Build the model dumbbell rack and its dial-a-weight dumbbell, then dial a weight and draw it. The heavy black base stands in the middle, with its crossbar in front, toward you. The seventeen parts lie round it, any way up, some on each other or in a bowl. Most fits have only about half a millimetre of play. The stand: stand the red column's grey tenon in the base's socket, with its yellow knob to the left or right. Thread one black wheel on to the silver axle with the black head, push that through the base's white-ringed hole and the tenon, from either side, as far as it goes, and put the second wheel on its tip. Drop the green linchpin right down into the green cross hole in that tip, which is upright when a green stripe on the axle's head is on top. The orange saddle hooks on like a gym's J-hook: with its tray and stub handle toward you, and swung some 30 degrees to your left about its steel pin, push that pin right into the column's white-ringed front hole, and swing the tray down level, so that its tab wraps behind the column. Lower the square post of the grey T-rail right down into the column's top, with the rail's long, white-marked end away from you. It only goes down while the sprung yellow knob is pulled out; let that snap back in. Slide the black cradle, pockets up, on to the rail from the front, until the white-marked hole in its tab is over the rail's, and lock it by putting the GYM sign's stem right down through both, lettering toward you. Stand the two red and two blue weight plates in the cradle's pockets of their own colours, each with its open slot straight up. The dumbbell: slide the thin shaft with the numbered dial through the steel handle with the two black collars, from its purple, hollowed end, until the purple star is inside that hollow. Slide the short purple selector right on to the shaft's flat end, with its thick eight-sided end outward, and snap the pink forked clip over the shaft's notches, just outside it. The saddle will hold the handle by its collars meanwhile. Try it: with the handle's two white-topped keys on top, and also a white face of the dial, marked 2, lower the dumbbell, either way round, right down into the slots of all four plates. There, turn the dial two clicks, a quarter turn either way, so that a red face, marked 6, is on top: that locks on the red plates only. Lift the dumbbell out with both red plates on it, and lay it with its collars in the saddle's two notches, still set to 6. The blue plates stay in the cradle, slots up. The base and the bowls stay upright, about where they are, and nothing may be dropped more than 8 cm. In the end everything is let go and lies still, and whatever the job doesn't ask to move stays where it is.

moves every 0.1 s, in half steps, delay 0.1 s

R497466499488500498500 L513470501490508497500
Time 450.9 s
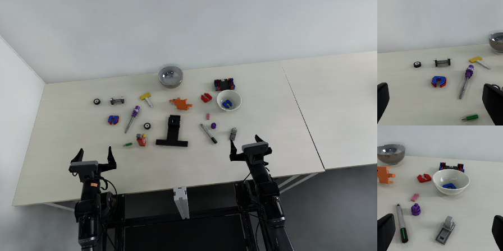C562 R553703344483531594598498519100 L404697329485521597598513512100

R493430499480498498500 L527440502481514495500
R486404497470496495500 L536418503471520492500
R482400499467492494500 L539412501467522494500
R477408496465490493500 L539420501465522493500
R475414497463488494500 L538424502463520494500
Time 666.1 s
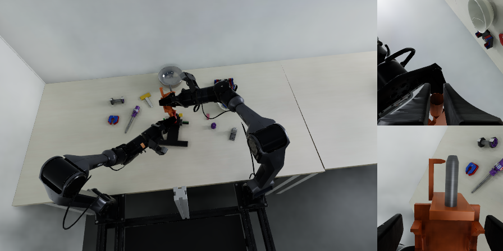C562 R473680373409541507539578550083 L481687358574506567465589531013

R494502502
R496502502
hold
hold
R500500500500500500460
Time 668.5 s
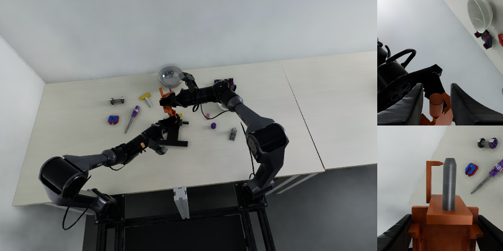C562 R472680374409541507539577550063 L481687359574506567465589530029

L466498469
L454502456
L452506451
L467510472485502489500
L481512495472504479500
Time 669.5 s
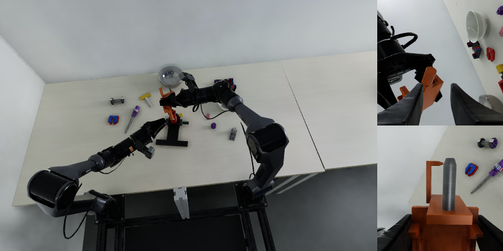C562 R472680374409541507539577551063 L471688355576510565482598507029

L489516515454504473500
L489518515454504473500
L487520516454504473500
L485522515453502474500
L484522513453502476500
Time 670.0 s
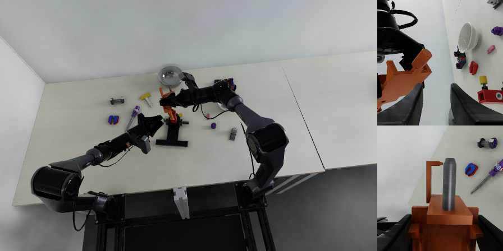C562 R472680374409541507539577551063 L467691359578516561501596474029

L483522511453500476500
L480524510452500477500
R497530497490506491490 L480524510452498477500
R493560492480510482490 L480526508452498479500
R495558493481510484490 L487520505467500483500
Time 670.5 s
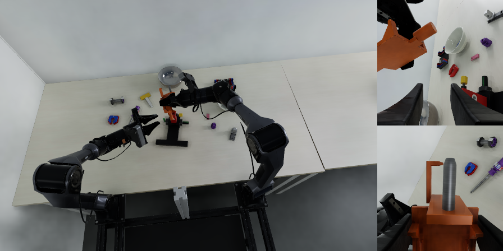C562 R472681373410543507540577549063 L462694362579522557514584448029

R497574493478512479490 L486520503467500483500
R498590490477516475490 L482522503463498483500
R500574494481514480490 L486518502471498486500
R501582491480516478490 L484520502466496486500
R502588488479516474490 L480522504463496485500
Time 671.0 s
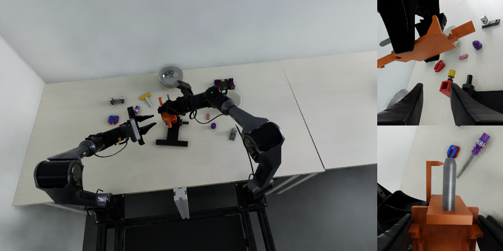C562 R470693370417555507553577535063 L458698363579528555523569431029

R505574491482516477490 L486520502469498487500
R506582489483518475490 L481522501466496486500
R505588487485520474490 L478524500463494485500
R506576489486516477490 L484520498469496487500
R507582486488518477490 L482522499469494487500
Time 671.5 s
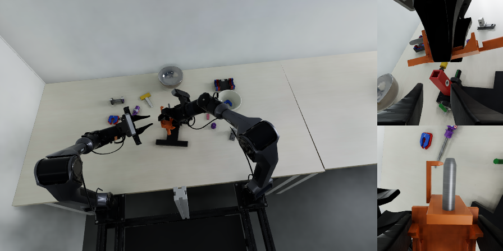C562 R470707367427568507567571520063 L453701364579534552532550419029

R508588484489522474490 L478524498464494487500
R509576490493520477490 L481520497469494487500
R507580486493522477490 L479520496467494488500
R506586482496524476490 L477522496466492486500
R508578488497524477490 L481522497469494487500
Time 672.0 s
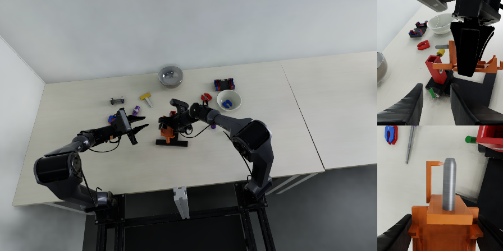C562 R470720363438578510579561507063 L448705365578539549540530413029

R502580480501524480490 L481522495467492488500
R497576477502522484490 L480522493469492489500
R495572478505522487490 L480520493469492489500
R498552486505516491490 L487516495479496491500
R506534508505510496490 L498510494486500493500
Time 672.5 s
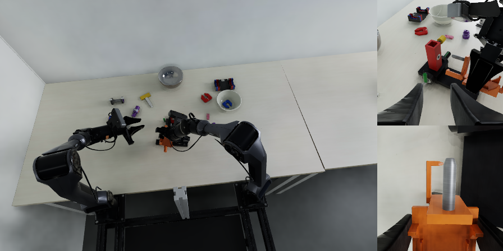C562 R468734358450585517586551495063 L443708364576544547548510413029

R510522529504504498490 L504506494493502494500
R510516529 L505504496
R509512533 L505504496
R505508533 L507504495
R504508531 L505502496
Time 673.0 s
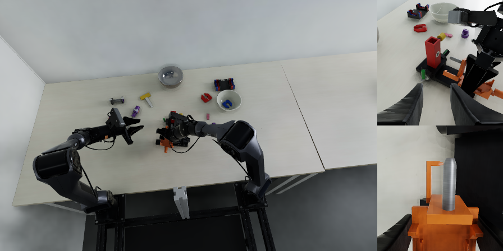C562 R469738360452586519586550494063 L442709364577545545548506413029

R505508522
R506510519
R507510521
R507512523
R507510523
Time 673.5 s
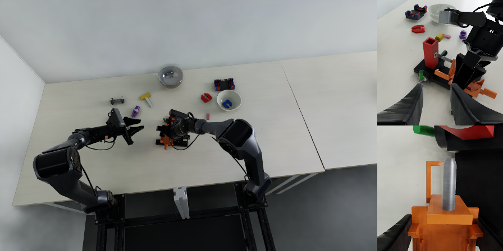C562 R469738364452585520586550494063 L443709364578544545547505412029

R507508517
R506508510
R507506506
R507506506
R507506506
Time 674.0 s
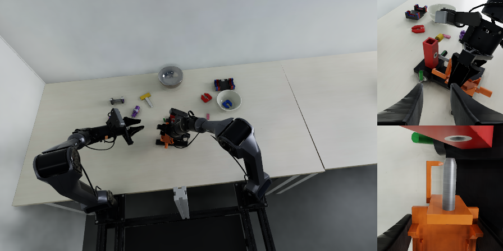C562 R469739366452585520586550494063 L443709364578544545547505412029

R507506506
R504506505
R503504503
R501504502
R501502502
hold
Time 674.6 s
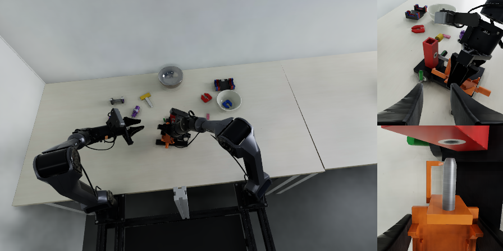C562 R470740366452585520586550494063 L443709364578544545547505412029

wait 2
R501498508
R502498514
R502498514
R500498511
R499498507
R498498505
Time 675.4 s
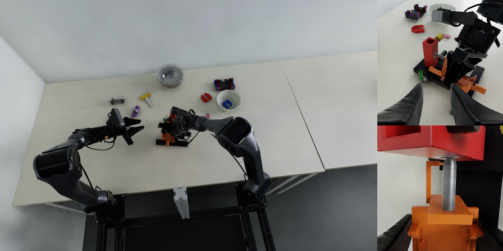C562 R470740369452585521586550493063 L443709364578544544547505412029

R498498505
R500498504
hold
hold
hold
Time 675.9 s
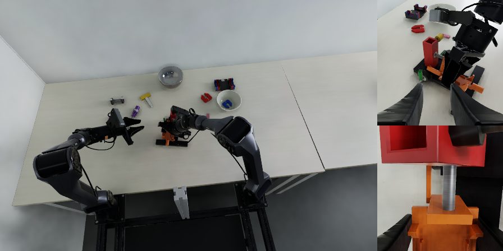C562 R470740370452585521586550493063 L443709364578544544547505412029

hold
R500498506
R500500511
R500500515502498499490
R501500517
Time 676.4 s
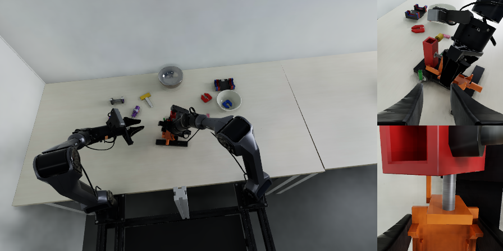C562 R470739371452585520586550493063 L443709364578544544547505412029

R500500515
R502500514
R502500514
R502500516
R502500516
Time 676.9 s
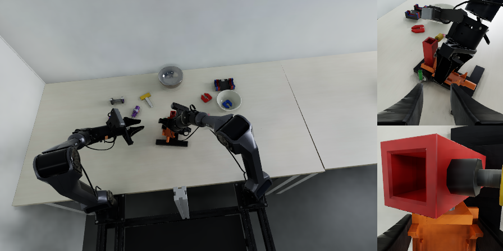C562 R470740374452585521586550493063 L443709364578544544547505412029

R502500516
R502500510
hold
hold
hold
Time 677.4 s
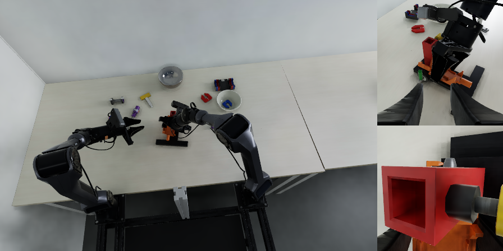C562 R470740376452585520586550493063 L443709364578544544547505412029

hold
R500500500499500492490
R500502496498500486490
R503502497498502479490
R505504496499502477490
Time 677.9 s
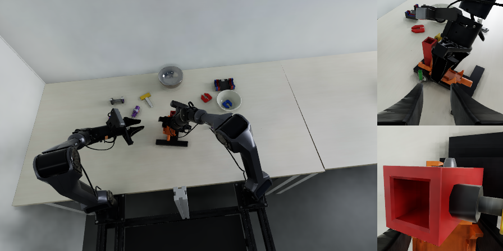C562 R471740376456588519589545494063 L443709364578544544547505412029

R505504496498502475490
R507504495498502473490
R507504497498502473490
R509502496499502472490
R509502496499502472490
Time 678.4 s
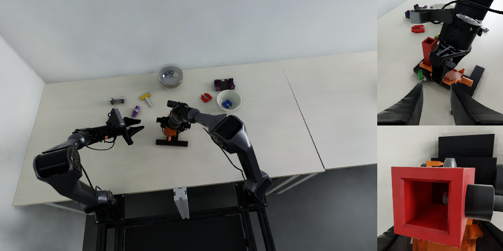C562 R472740376473595518596528493063 L443709364578544544547505412029

R509502496499502472490
R509502496498502473490
R509502496498502473490
R509500496499502472490
R509500496499502472490
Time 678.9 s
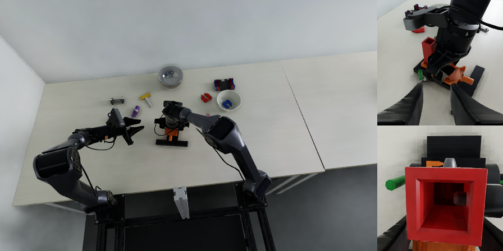C562 R474741376492598516599509493063 L443709364578544544547505412029

R507500495501500480490
R505500496500500489490
R500500496
hold
hold
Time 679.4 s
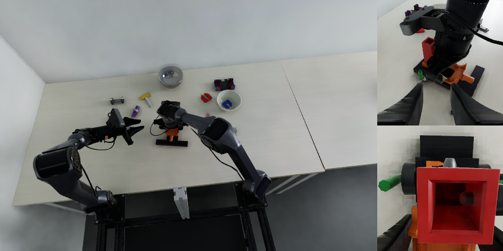C562 R475741376502599516600499494063 L443709364578544544547505412029

R498500496
hold
hold
hold
hold
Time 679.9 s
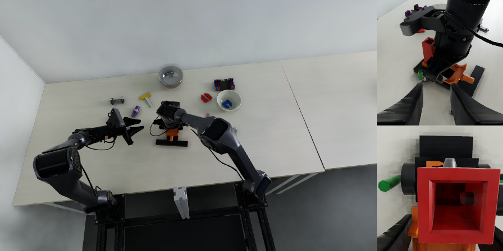C562 R475741376502599516600499493063 L443709364578544544547505412029

R499500498500500500514
R499500498500500500509
R499500498500500500507
hold
hold
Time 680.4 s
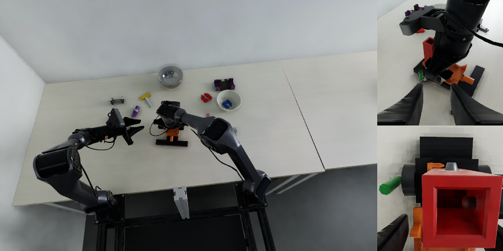C562 R475741376502599517600499493072 L443709364578544544547505412029

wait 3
R500480496
R500458494
R499442492
R497430493
R526436489498500501464
R555448486496502500464
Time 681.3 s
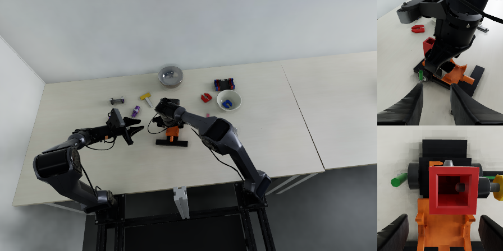C562 R475733375503598517600498493065 L443709364578544544547505412029

R575458482495502498478
R566474488495502498500
R568478487495502498500
R573478483495502498500
R584476478493504499500
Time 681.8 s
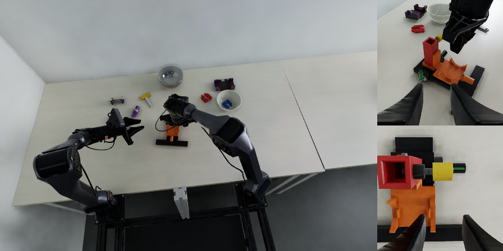C562 R487726372505599515600497492037 L443709364578544544547505412029

R561482486
R560484484
R567484479496502502500
R580484474496502500500
R558488483
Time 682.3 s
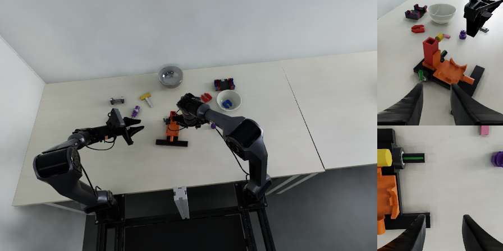C562 R503721367507599511599494489037 L443709364578544544547505412029

R560490482496502502500
R566492477495504504500
R579492472494504502500
R559494480
R559498480497504503500
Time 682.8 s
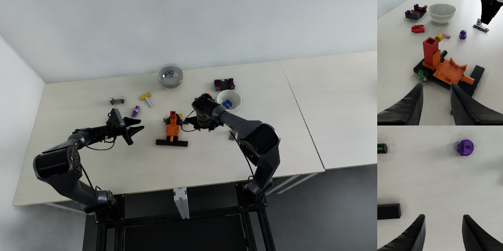C562 R516719363507599508599494487037 L443709364578544544547505412029

R566500477498504505500
R579502472495506504500
R556502479497504503500
R557506487498506505500
R566512492499508507500
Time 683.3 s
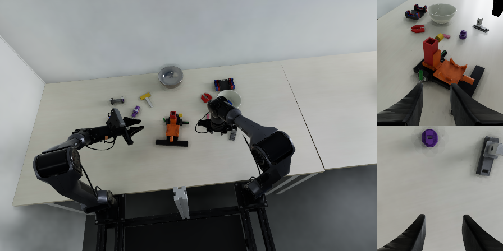C562 R529719359507600505598494483037 L443709364578544544547505412029

R582514494497510508500
R559512495498506505500
R550516516498506505500
R550522538499508507500
R555526549499510507500
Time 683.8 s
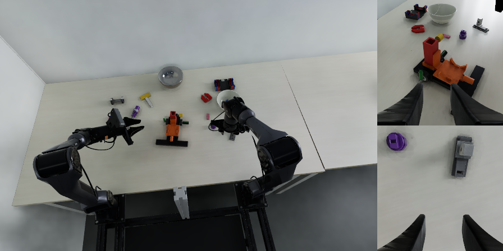C562 R543721360504600503597497477037 L443709364578544544547505412029

R541522542498506505500
R528520542500504504500
R521520541
R519520540500504504500
R516518534
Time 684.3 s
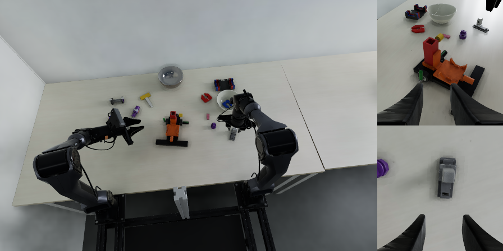C562 R550725367502600501596498473037 L443709364578544544547505412029

R512516530
R510512524
R509512522500502504500
R509510522
R508510520
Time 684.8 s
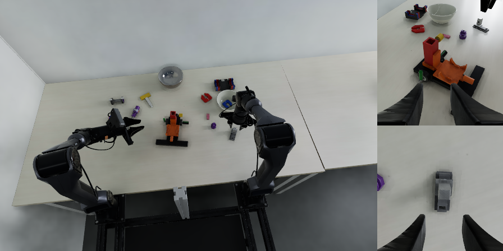C562 R552728371501600500596499472037 L443709364578544544547505412029

R508510520
R506508515
R503506512
R501504508
R501502508
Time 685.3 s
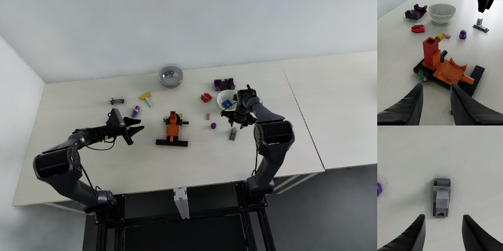C562 R554729373501600499596499472037 L443709364578544544547505412029

R501502508
R500502506
R500502504
R500502504
hold
hold
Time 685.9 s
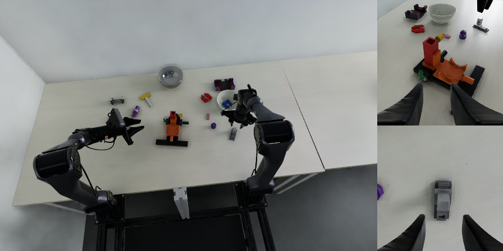C562 R554729374500600500596500472037 L443709364578544544547505412029

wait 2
R497512499500502500500
R496524500
R495534498500504500500
R494538492
R495530489
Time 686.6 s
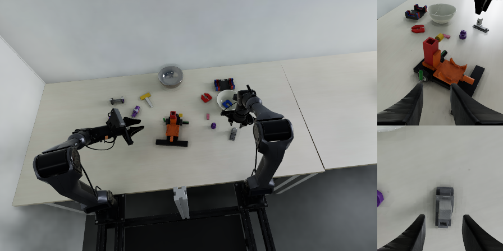C562 R554733375500600501596501471037 L443709364578544544547505412029

R497526488
R498526490
R495526489
R495520489
R495518489
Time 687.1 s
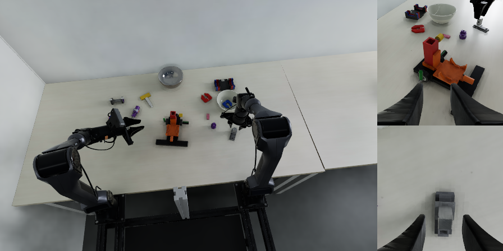C562 R554737375500600501596501471037 L443709364578544544547505412029

R497520488
R497524488
R497524488
R495516487
R495510487
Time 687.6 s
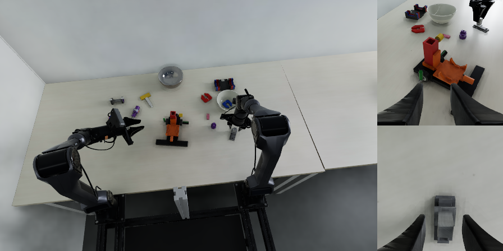C562 R554740376500600501596501470037 L443709364578544544547505412029

R497508486
R497506488
R497506488
R496504491
R497504493
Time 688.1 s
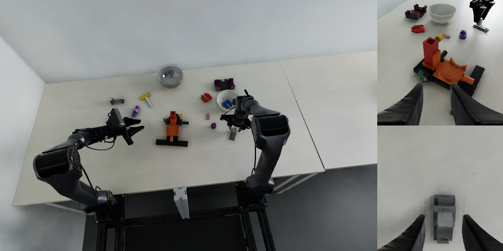C562 R553741375500600501595500470037 L443709364578544544547505412029

R498502494
hold
hold
R500500500500500500463
R501500502500500500463
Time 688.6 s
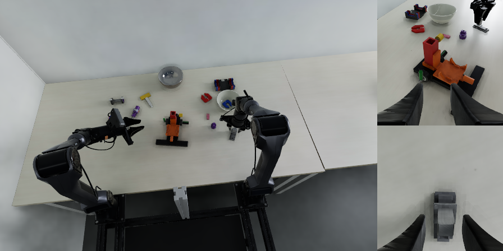C562 R553741374500600500595500470029 L443709364578544544547505412029

R500500500500500500478
R500500500500500500484
R500500500500500500484
R500500500500500500484
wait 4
R502484499 L488490529505486502500
R504470500 L475482556508470503500
R504470500500502500490 L473482556508470503500
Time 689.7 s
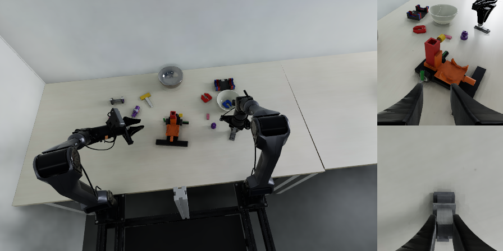C562 R553741374500600500595500470016 L441709366575544549552505415029

R502458504 L465476562508466503500
R500450506 L459468569510462503500
R500456506 L465470558510468503500
R493450503515490500490 L459468558510464503500
R483442501528478499490 L452464561507460501500
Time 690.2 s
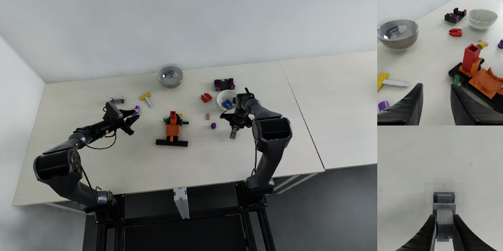C562 R553734373500600501595500470016 L435706377562542566571508430029

R478436498537470500490 L442458565506454500518
R476438499540466499490 L435456563506450498518
R479440502544466497490 L434458555502450495509
R477442503543464495490 L435460546501450491500
R476444505543464495490 L435464537498450490500
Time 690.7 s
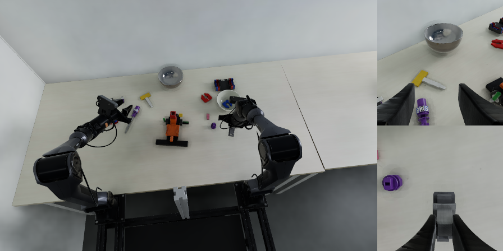C562 R548724371497598522599506487016 L424702387540541582588507453046

R474444506543464495490 L438464532497450486500
R471446508543464495490 L441468524496452484500
R469446508543464495490 L442470517495454483500
R467444509543464495490 L450476510492456480500
R465444510543464495490 L456480503489458479500
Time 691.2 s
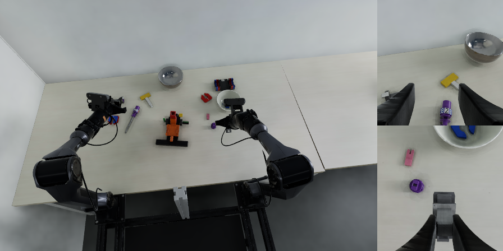C562 R542716371491589545599504512016 L412699392515543589599496485046

R461442510543462495490 L465486495488460475500
R458442509543462495490 L470488491487460473500
R456442507543462495490 L481492484486464471500
R455442506543464495490 L488494481483466470500
R451440503543464495490 L497498477482470466500
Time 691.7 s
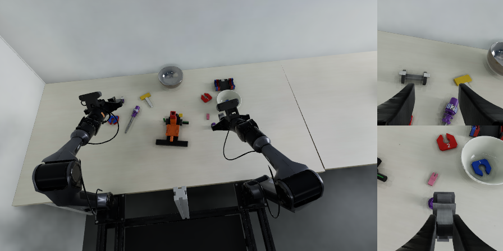C562 R534707371478574564593495537016 L405700389498553585596478517046

R449440502546464496490 L505500474481470465500
R445440499546462496490 L516500472480474463500
R443438498544462497490 L526500470478478463500
R441438494544462497490 L538500467478484462500
R440438490544462497490 L548498465478486462500
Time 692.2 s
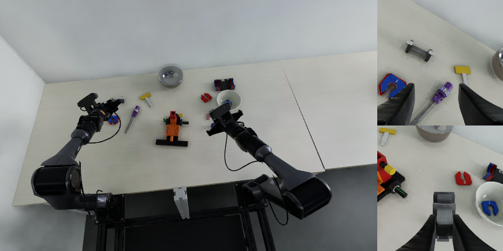C562 R523699369463557573581482556016 L407703383497567574582459541046

R436438485544462497490 L558496463480490461500
R434438482544462497490 L565494463479492459500
R433442478545462499490 L572490460478494457500
R431444474543462500490 L578486459478496457500
R430448471541462500490 L585480459478500457500
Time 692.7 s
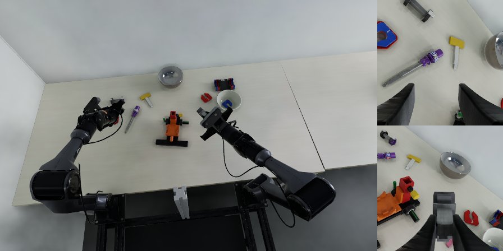C562 R512692366447541574566466567016 L418705376510577563566447554046

R428452467540462499490 L587474458480502456500
R447464476530472499490 L563476470487502469500
R448472474528472499490 L563470470488504470500
R444476469528470499490 L571466467487506469500
R449478471526474500490 L563468470489506474500
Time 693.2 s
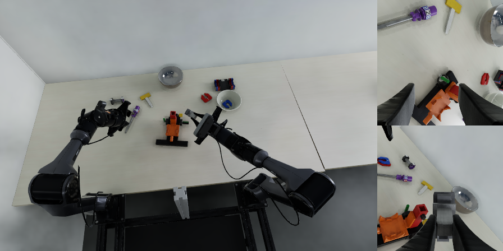C562 R500686361431527568551452571016 L432703369529580553551440562046

R447480466526472500490 L566464466489508472500
R443482461529470501490 L572458464487510469500
R449486465524474501490 L564458467490510471500
R446490457524472501490 L567454464490512470500
R443496452524470501490 L570450460489514468500
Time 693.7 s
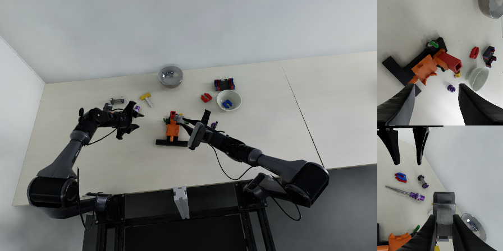C562 R490685354420519557537441572016 L444698362547577544540437566046

R447498455522472502490 L566450462490514471500
R466494471516480502490 L567444457492516471500
R483490485510490503490 L564442456492516471500
R493488492506494504490 L561442458492516471500
R494490496505496502490 L544456469494512481500
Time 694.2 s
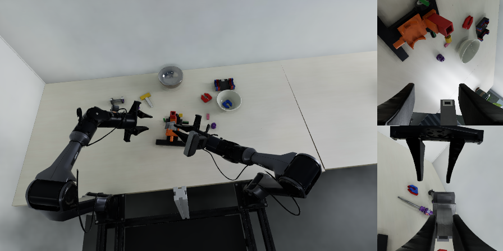C562 R482686347413515547527435571016 L456690356564568535532435569046

R497490497 L536460472498512484500
R497490497 L532460474498512486500
R497490499 L532460472498512486500
R498492501 L528462473499512487500
R498494501 L525466477500510489500
